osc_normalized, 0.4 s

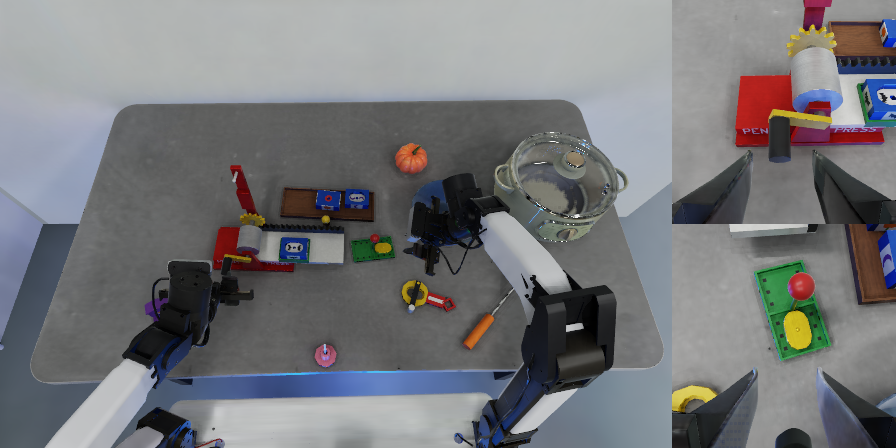R 380 -169 96, 17 48 -86, 97 -21 7, 34. L 298 228 141, 76 -5 -65, -6 -100 0, 36. Camera -2 3 914, 47 -1 -88, -3 -100 0

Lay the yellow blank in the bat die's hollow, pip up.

[0.112, 0.075, -0.071, -0.062, 0.041, 0.207, 0.25, -0.002, -0.001, -0.007, 0.001, 0.008, 0.002, 0.17]
